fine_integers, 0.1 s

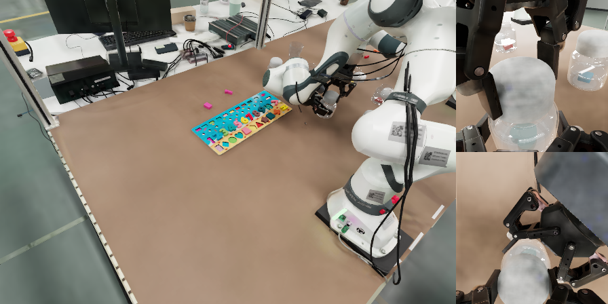R 374 167 98, -1 0 -100, 98 20 -1, 61. L 373 162 40, -49 -76 -42, -84 54 0, 77. Camera -45 1146 775, 48 -46 -75, -62 -78 8
37439,16692,9762,-19887,-24237,52,6108,37292,16160,4036,9946,-18126,6304,7654

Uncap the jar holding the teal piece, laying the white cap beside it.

37658,16654,13120,-19634,-24579,40,2141,37344,16235,3839,9948,-18144,6292,3628
